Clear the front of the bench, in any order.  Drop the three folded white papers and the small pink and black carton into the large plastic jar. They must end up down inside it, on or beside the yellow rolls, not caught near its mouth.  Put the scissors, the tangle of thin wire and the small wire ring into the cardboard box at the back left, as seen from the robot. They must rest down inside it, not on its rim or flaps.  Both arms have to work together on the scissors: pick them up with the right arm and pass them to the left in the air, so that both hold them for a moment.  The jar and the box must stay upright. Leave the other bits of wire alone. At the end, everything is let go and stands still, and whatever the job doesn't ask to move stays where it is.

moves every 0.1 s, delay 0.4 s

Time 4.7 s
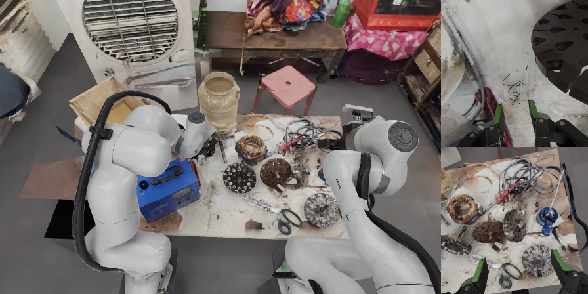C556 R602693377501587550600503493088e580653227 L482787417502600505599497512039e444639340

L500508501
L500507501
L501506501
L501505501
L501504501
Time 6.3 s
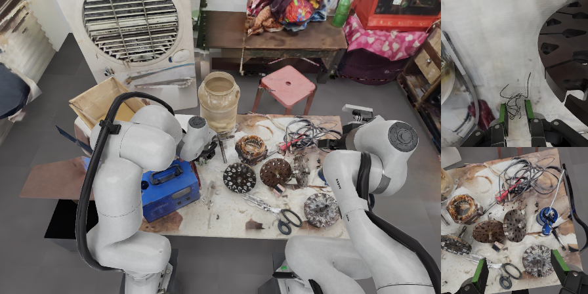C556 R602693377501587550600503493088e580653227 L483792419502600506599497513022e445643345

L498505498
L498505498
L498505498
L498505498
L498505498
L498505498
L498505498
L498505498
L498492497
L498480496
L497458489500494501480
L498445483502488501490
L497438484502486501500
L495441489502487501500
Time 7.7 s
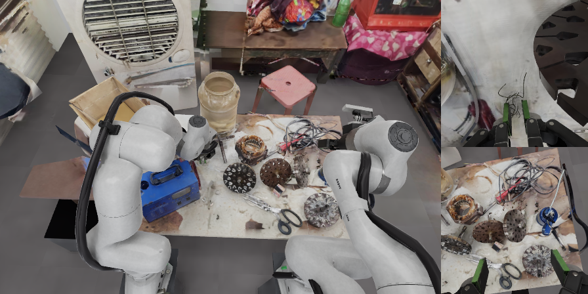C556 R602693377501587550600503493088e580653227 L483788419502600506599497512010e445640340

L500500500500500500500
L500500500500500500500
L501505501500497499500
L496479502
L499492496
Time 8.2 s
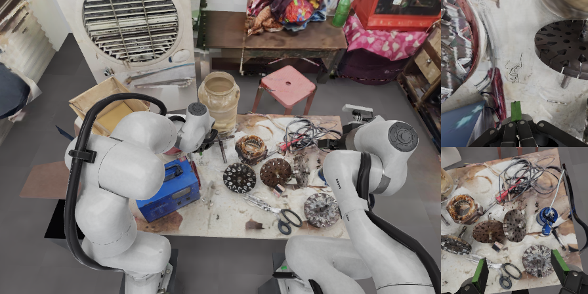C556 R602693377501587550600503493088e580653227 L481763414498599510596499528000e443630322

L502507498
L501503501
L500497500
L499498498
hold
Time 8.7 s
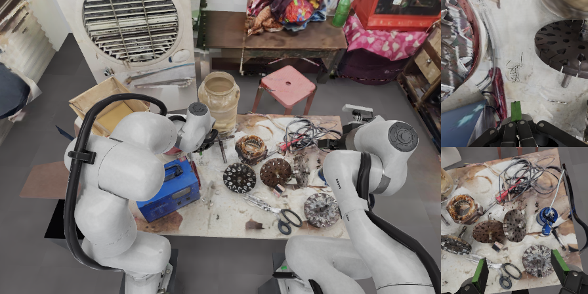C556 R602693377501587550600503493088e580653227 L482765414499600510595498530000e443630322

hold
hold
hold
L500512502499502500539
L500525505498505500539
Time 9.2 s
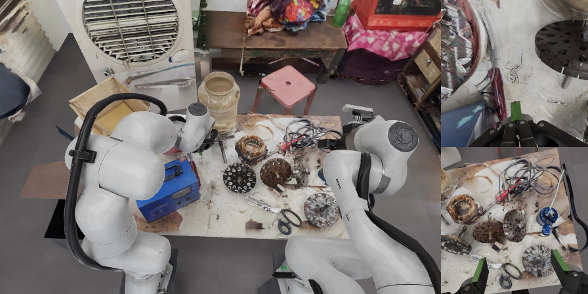C556 R602693377501587550600503493088e580653227 L482764414499600510595498530000e443631324

L500533508498506500536
L500529509499505500527
L500521506499504500518
L500517505499504500509
L499515505500503501500
L499511505500502501500
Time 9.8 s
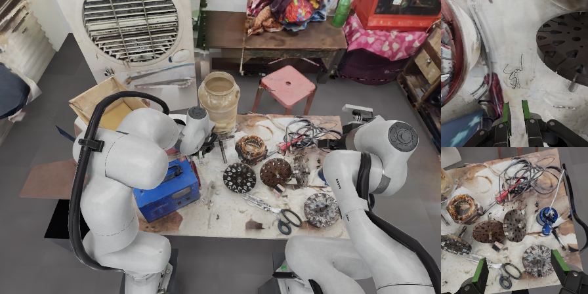C556 R602693377501587550600503493088e580653227 L481775416500600507597499523029e444634331

L500508503
L500507503500501500500
L500508503500502500500
L500509503
L499509503499502501500
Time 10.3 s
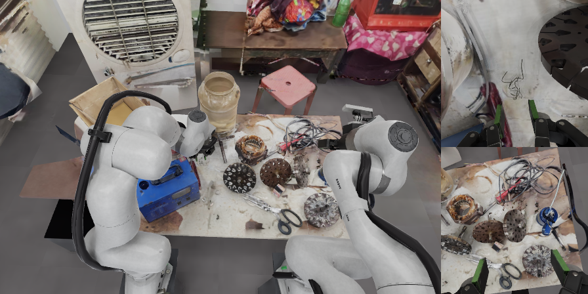C556 R602693377501587550600503493088e580653227 L481782417500600506598499519039e444638337

L499507503
L500504502
hold
hold
hold
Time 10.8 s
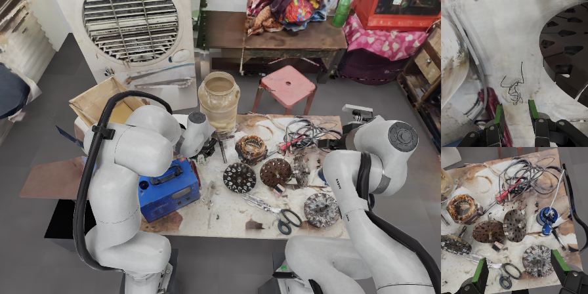C556 R602693377501587550600503493088e580653227 L481785418500600505599499516039e445640340

L499507502
L499511502
L500513503
L501508502
L501506502
L500506502
L500507502
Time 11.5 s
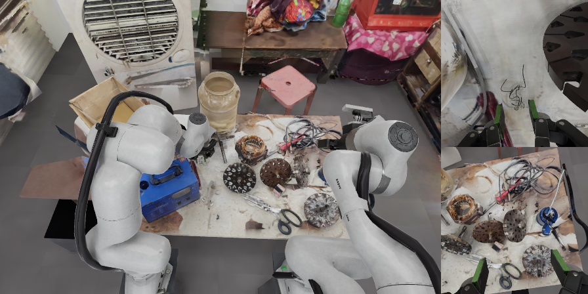C556 R602693377501587550600503493088e580653227 L481789418500600504599500516039e445641342

L500506502
L501504501
L500504501
L500504501
L500503501
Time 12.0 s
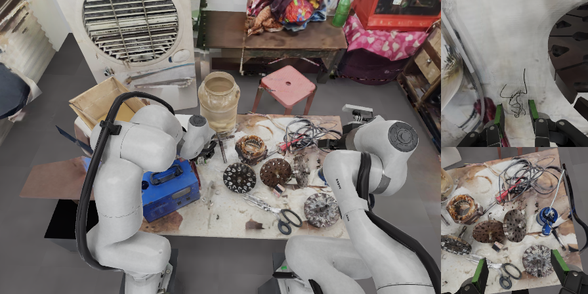C556 R602693377501587550600503493088e580653227 L481792419500600504599500516039e446643345

hold
hold
hold
hold
hold
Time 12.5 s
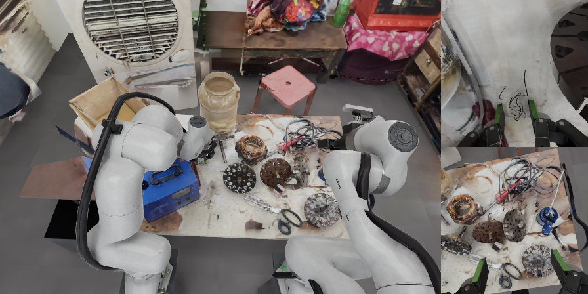C556 R602693377501587550600503493088e580653227 L481793419499600505599500516039e446644345

hold
L500501501501500500461
L500501501501500500461
L499501500500500500463
L498500498499500500469
L498500498499500500469
L498500498500500500469
L499500499
hold
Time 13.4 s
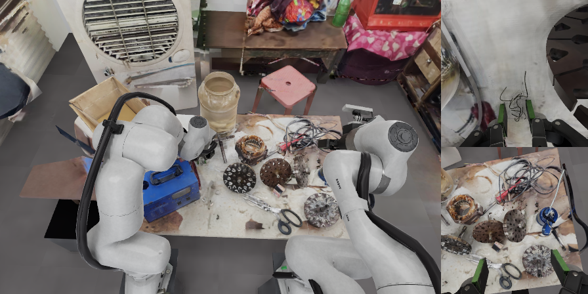C556 R602693377501587550600503493088e580653227 L481793419500600506599499516031e446644345

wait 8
L500488498
L500476498
L502453496500497500490
L503441494501494500490
L502437494502491501490
L500439497503489501490
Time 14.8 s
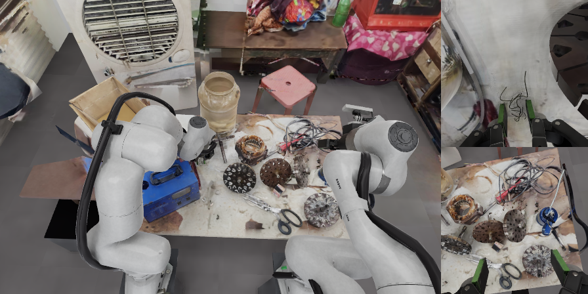C556 R602693377501587550600503493088e580653227 L481790418499600506599500516031e446641341

L496442506502492501490
L493442513501495500490
L488445520500495500490
L486447523501495500490
L477454526501495501490
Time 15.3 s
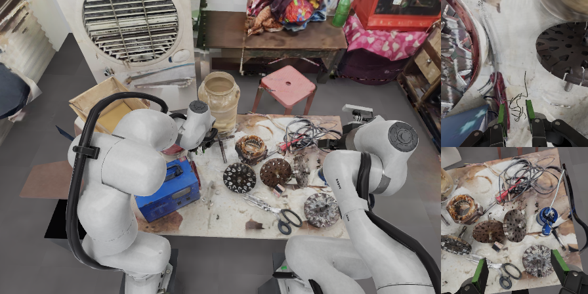C556 R602693377501587550600503493088e580653227 L480759417496599509595501530031e443631323

L468460527501494500490
L466474524501494500490
L472483520502496500490
L477488516501496500490
L472490518501496500490
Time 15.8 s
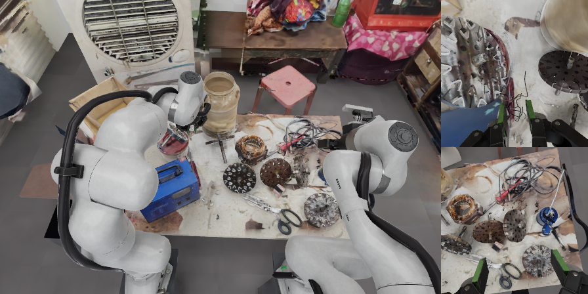C556 R602693377501587550600503493088e580653227 L468734429494599510592502540031e440628315

L469492519501497501490
L472494518502497501490
L473494518502496500490
L470495518501496500490
L469496517501497500490
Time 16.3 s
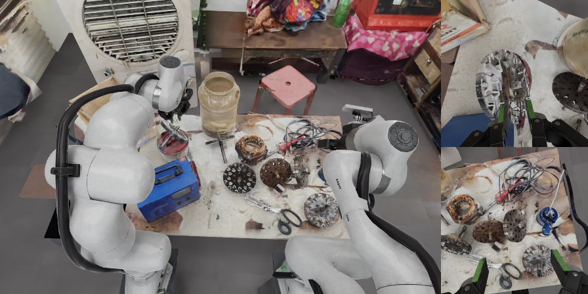C556 R602693377501587550600503493088e580653227 L451729437492599512588502547031e437628317

L471497517501497500490
L471496517502497500490
L470496518502496500490
L470498518502496500490
L471500518501496500490
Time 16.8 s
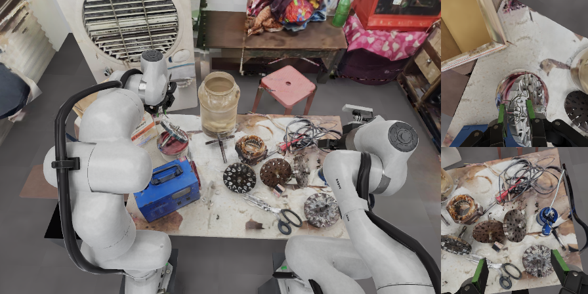C556 R602693377501587550600503493088e580653227 L434728444490599513585502553031e434630322

L471501518501496500490
L471504519501496500490
L472505518502496500490
L473507518502496500490
L473510517502497500490
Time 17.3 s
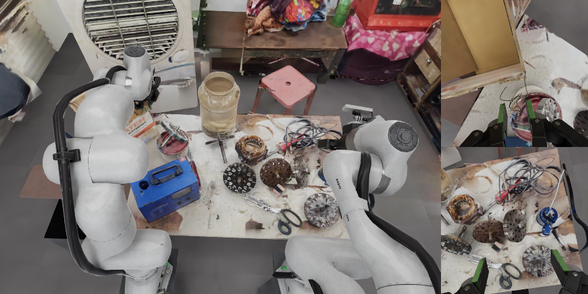C556 R602693377501587550600503493088e580653227 L417729452488598514580501560031e432632328

L474512517
L474515517501499500490
L476517517
L478518517
L479520516
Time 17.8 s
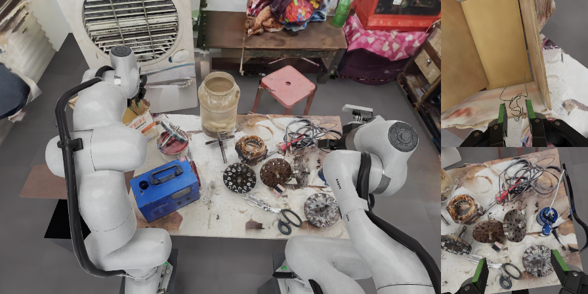C556 R602693377501587550600503493088e580653227 L401735459486598515576501565031e428637336

L480521515
L481523514
L483524514
L483525513
L484526513
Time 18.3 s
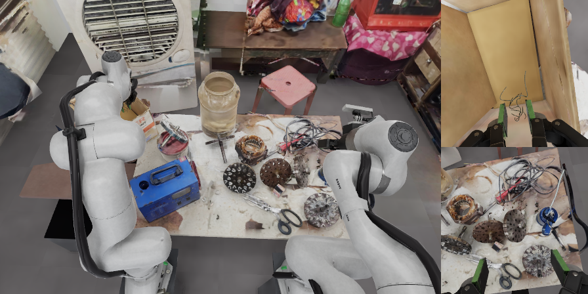C556 R602693377501587550600503493088e580653227 L388747465485598514576502565031e424644346

L484526513
L485526514
L484526514
L484526513
L484526513
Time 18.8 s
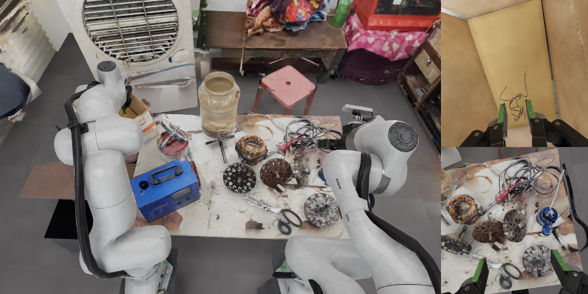C556 R602693377501587550600503493088e580653227 L379762469485598514576502565031e419653354

L485525513
L487522513
L492514511
L494510509
L494508508
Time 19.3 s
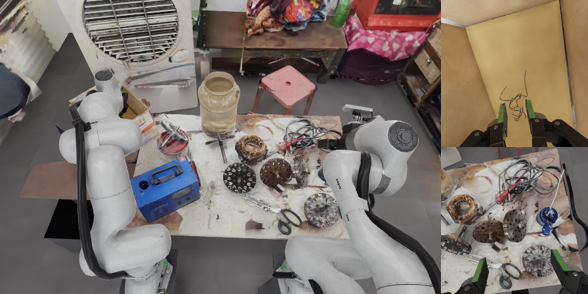C556 R602693377501587550600503493088e580653227 L370777473485598514576502565030e415664361

L494510507
L495508507
L498504507
L498503506
L498503506
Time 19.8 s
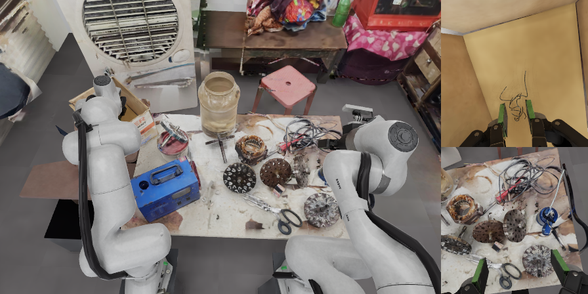C556 R602693377501587550600503493088e580653227 L365785476485598514576502565030e412671365

L498504505501500499471
L498503506501500499480
L499502505501500499490
L500500500500500500500
L500500500
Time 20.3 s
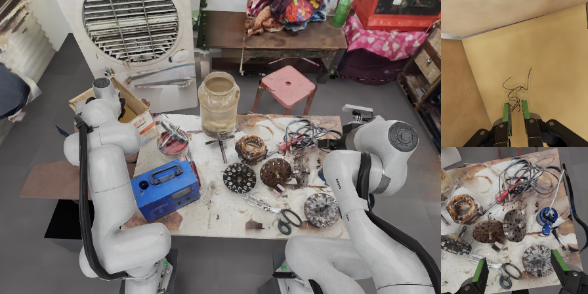C556 R602693377501587550600503493088e580653227 L363789477485598514576502565009e411675367

hold
hold
hold
hold
hold
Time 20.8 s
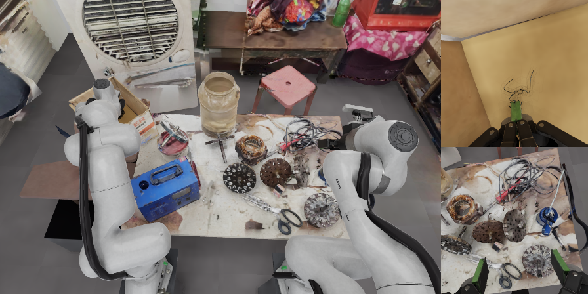C556 R602693377501587550600503493088e580653227 L362790477485598514576503565000e411676367

hold
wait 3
L505489497500501500536
L509478494500502500536
L516458487499503500534
L520448482498504500524
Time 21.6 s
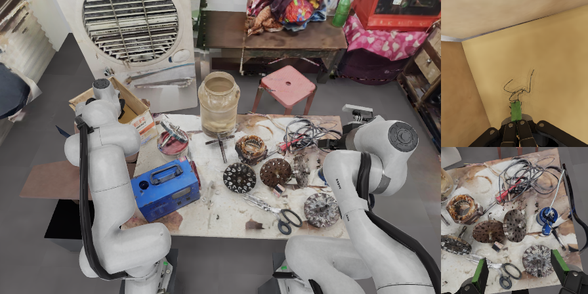C556 R602693377501587550600503493088e580653227 L362790477485598514576502565000e411674366

L522445479498505500516
L522448479499505499506
L523452479499504499500
L526452478499504500500
L530455475498506500500
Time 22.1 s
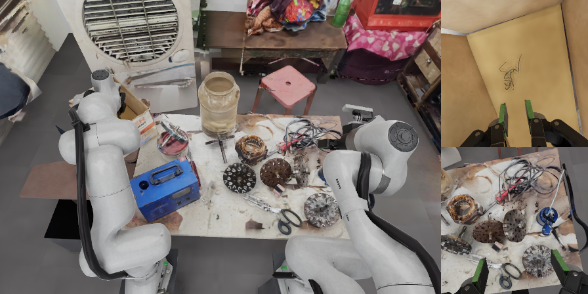C556 R602693377501587550600503493088e580653227 L371769472486598514580503560035e415661359

L532457473498508500500
L534461471497510499500
L537463471497511499500
L533473474497510499500
L527481478498508499500
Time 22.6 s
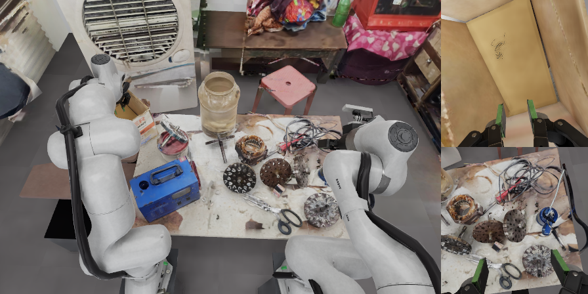C556 R602693377501587550600503493088e580653227 L385745462489599513586503552035e422643344

L523486480498508499500
L527486480498508499500
L528486478497508499500
L528489478497508499500
L527493478498507499500
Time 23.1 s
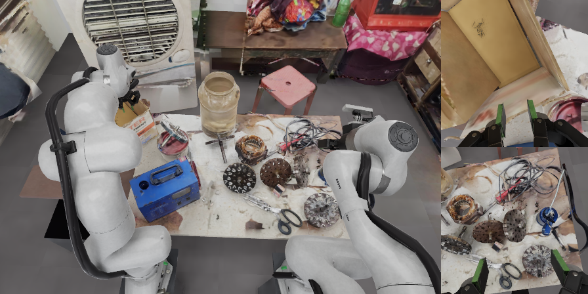C556 R602693377501587550600503493088e580653227 L401731451493599510593503535035e427634331

L528494478499506499500
L529496477499505499500
L529498477499504499500
L528500477
L528502477
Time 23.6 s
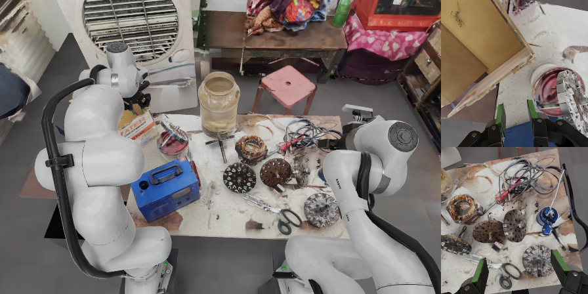C556 R602693377501587550600503493088e580653227 L417726441496600506597503522035e431630321

L528503478501501500500
L528505478
L527507478500501500500
L527508478
L528509479500501500500
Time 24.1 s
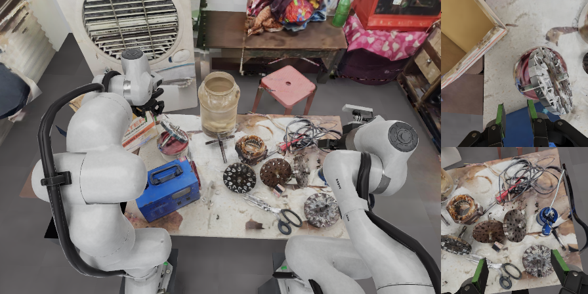C556 R602693377501587550600503493088e580653227 L432725431497600505598502518035e434627312

L527510478
L527510478500501500500
L527510478
L527510479500501499500
L526510479
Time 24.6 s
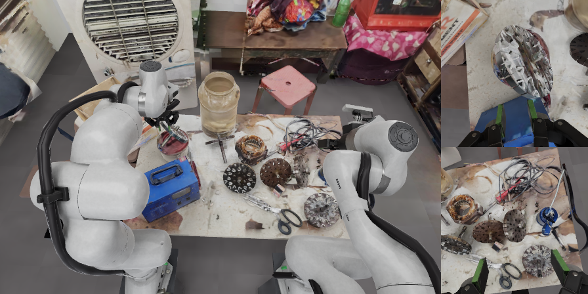C556 R602693377501587550600503493088e580653227 L447730420497600505599502516035e436626304

L526510479500501500500
L527510479
L527511479500501500500
L526511479
L526510478501501499500
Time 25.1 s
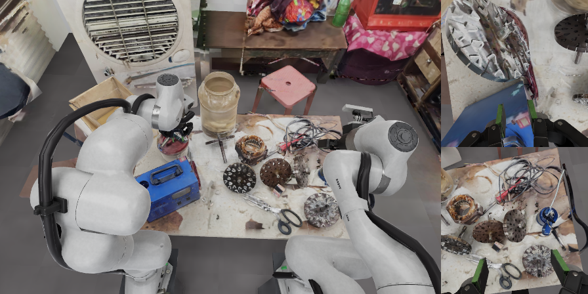C556 R602693377501587550600503493088e580653227 L462735410498600504599502514035e438625299

L526511479
L525512479500501500500
L525513480
L525515480500501500500
L523519480500502499500
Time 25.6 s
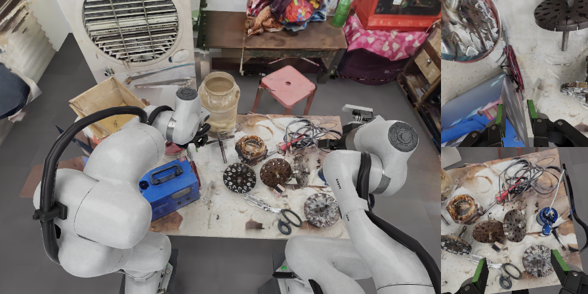C556 R602693377501587550600503493088e580653227 L477740400498600504599501511035e440625296

L522521481
L521522483500501499500
L520524483500502500500
L518526483
L514529485500503500500
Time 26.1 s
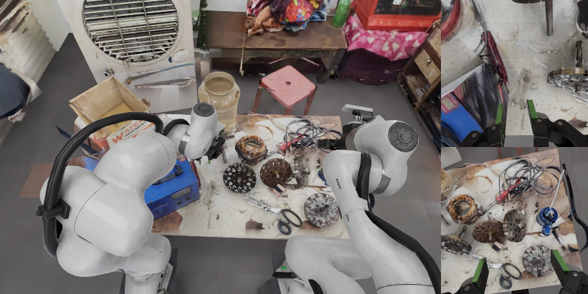C556 R602693377501587550600503493088e580653227 L490748390499600503600501509035e442625297

L511531487500504500500
L510533488499504499500
L508531490500503500500
L504527492500503500500
L501522495
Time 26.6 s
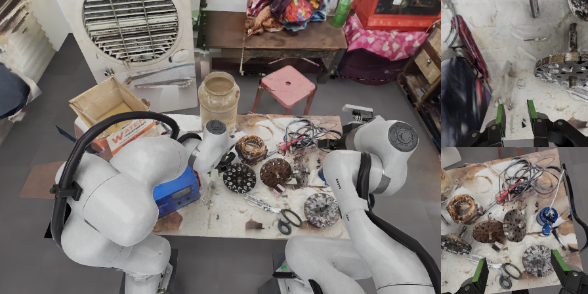C556 R602693377501587550600503493088e580653227 L499762382499600502600501503035e445626304

L501517496500502499500
L500514497
L499510498
L499508498
L500507498500501501500
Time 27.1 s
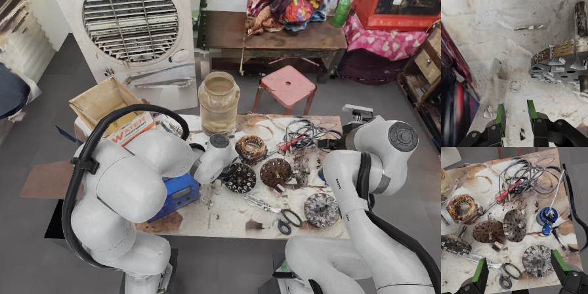C556 R602693377501587550600503493088e580653227 L502775378500600500600500498035e447629315

L500508498
L500508499
L499507499500501500500
L499507498
L499504499
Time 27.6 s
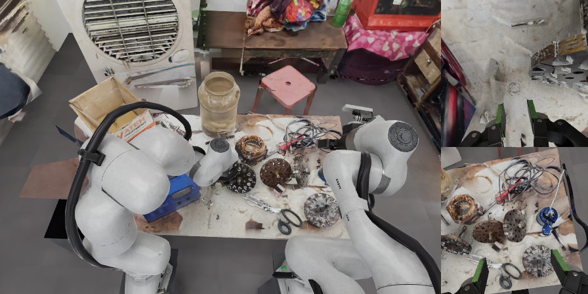C556 R602693377501587550600503493088e580653227 L503780377500600500600500497035e448630319

hold
hold
hold
L499508501
L498515501
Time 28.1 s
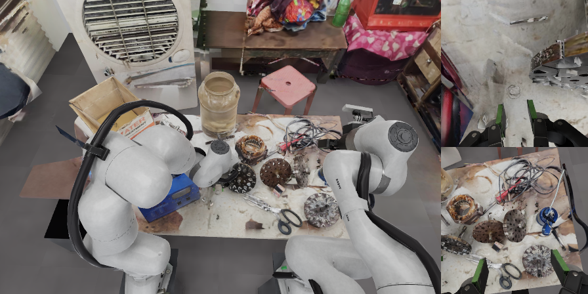C556 R602693377501587550600503493088e580653227 L503782377500600499600500496035e449631322

L499519501501500499500
L501511501
L501507501
L500507500
L500509500
